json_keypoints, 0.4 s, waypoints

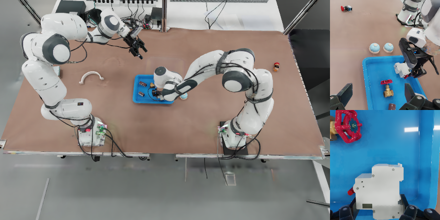R 235 11 44, -2 -2 -100, 0 -100 2, 65. L 463 142 259, -37 -66 -65, -93 25 27, 84. Camera -313 -11 1170, 37 0 -93, 2 -100 1
{"right": {"points": [237.6, 13.2, 164.1, 234.8, 53.5, 43.4, 235.3, -31.4, 44.9]}, "left": {"points": [507.4, 221.1, 337.0, 415.0, 154.6, 272.8, 511.2, 128.6, 244.7]}}

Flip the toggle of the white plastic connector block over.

{"right": {"points": [242.0, 17.6, 146.2, 242.3, 37.9, 25.9, 242.8, -6.7, 26.6]}, "left": {"points": [507.4, 221.1, 337.0, 415.1, 154.5, 272.8, 511.1, 128.6, 244.7]}}
